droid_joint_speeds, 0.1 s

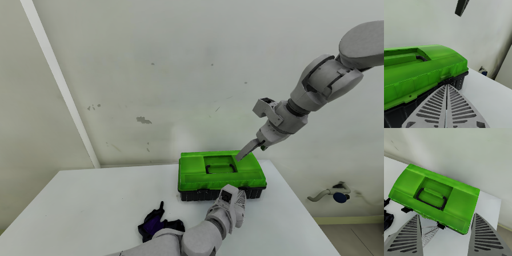R joints 97 -61 -145 -120 134 -49 -25, 504 -198 246, 36 19 -91, 46 -89 -1, 118. L joints 32 36 72 -126 -46 19 43, 449 -173 84, 73 -58 -37, -60 -80 8, 0. Base. Camera 46 26 626, 86 0 -50, -1 -100 -1

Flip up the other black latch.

[0.00, 0.00, 0.00, 0.00, 0.00, 0.00, 0.00, 0.00, 0.09, 0.06, 0.08, -0.08, 0.09, -0.04, 0.04, 1.00, 0.000, 0.000, 0.00]
